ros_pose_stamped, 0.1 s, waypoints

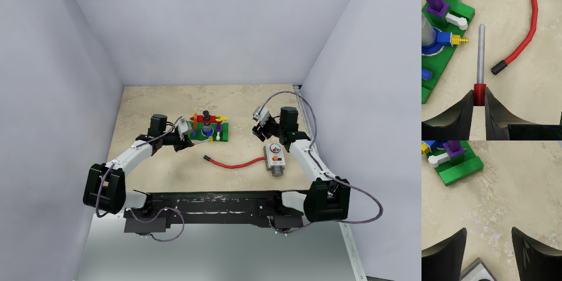R 338 -212 172, 62 58 -53, 77 -58 27, 55. L 278 103 133, 24 -84 -48, -95 -31 5, 14. Camera -163 8 966, 48 0 -88, -1 -100 -1
right_pose: {position: {x: 0.3380, y: -0.2123, z: 0.1724}, orientation: {x: -0.751, y: -0.446, z: -0.476, w: 0.103}}
right_gripper: {position: 0.0552}
left_pose: {position: {x: 0.2781, y: 0.1032, z: 0.1328}, orientation: {x: 0.704, y: -0.496, z: 0.397, w: 0.317}}
left_gripper: {position: 0.0144}

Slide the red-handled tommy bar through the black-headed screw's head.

right_pose: {position: {x: 0.3503, y: -0.1791, z: 0.1676}, orientation: {x: -0.705, y: -0.495, z: -0.496, w: 0.111}}
right_gripper: {position: 0.0555}
left_pose: {position: {x: 0.3139, y: 0.1297, z: 0.1497}, orientation: {x: 0.718, y: -0.472, z: 0.398, w: 0.321}}
left_gripper: {position: 0.0000}
